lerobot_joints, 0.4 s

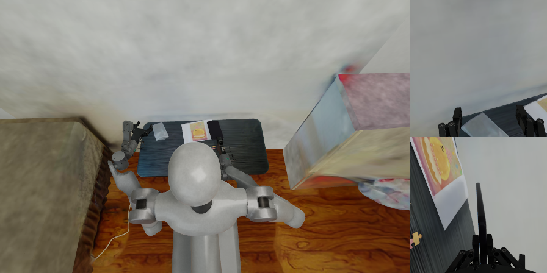R joints -1 37 -49 -117 -49 44 -1, 441 -89 79, 95 19 -24, 26 -13 96, 9. L joints 4 11 -31 -126 -2 49 -47, 461 324 226, 93 -25 -26, -26 -97 3, 70. Camera -146 -24 1228, 47 1 -88, -1 -100 -2
{"right_j1.pos": -0.6, "right_j2.pos": 36.9, "right_j3.pos": -49.0, "right_j4.pos": -116.9, "right_j5.pos": -49.3, "right_j6.pos": 44.1, "right_j7.pos": -0.7, "right_grip.pos": 13, "left_j1.pos": 3.6, "left_j2.pos": 10.8, "left_j3.pos": -30.7, "left_j4.pos": -125.8, "left_j5.pos": -1.8, "left_j6.pos": 49.4, "left_j7.pos": -47.4, "left_grip.pos": 100}

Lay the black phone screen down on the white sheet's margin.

{"right_j1.pos": 7.0, "right_j2.pos": 34.9, "right_j3.pos": -56.2, "right_j4.pos": -110.3, "right_j5.pos": -57.6, "right_j6.pos": 47.4, "right_j7.pos": 4.9, "right_grip.pos": 0, "left_j1.pos": 3.6, "left_j2.pos": 10.8, "left_j3.pos": -30.7, "left_j4.pos": -125.8, "left_j5.pos": -1.8, "left_j6.pos": 49.4, "left_j7.pos": -47.4, "left_grip.pos": 100}
